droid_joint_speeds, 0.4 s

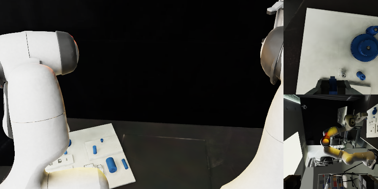R joints 7 6 -44 -95 67 32 17, 401 -310 615, -40 91 -10, 4 -10 -99, 78. L joints 16 22 8 -137 -11 159 49, 453 461 79, 2 0 -100, 49 -87 1, 9. Camera -387 31 880, 84 3 -54, 4 -100 0

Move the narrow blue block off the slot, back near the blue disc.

[0.00, 0.00, 0.00, 0.00, 0.00, 0.00, 0.00, 0.00, 0.02, 0.16, -0.03, 0.16, -0.01, 0.00, -0.03, 1.00]
